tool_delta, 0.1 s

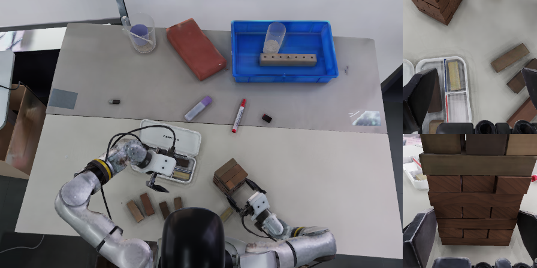R 103 1050 241, -63 15 76, 77 1 64, 70. L -91 972 253, 59 77 -22, -35 0 -94, 80. Camera 1086, 0 93 37, 100 0 0

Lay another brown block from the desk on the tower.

R500500500500500500487 L467545493518514482501
